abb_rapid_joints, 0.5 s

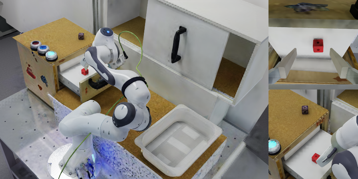R joints 96 -72 -48 -147 -38 111 27, 298 252 195, 4 46 -89, -100 0 -4, 78. Camera -639 -867 1262, 59 48 -65, 67 -74 6
MoveAbsJ [96.0,-71.8,-48.3,-146.7,-38.4,110.5,26.6], vmax, fine, tool0;
g_MoveTo 78.0;

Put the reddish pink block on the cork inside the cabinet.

MoveAbsJ [100.7,-69.6,-50.6,-145.0,-36.5,110.2,24.6], vmax, fine, tool0;
g_MoveTo 79.6;
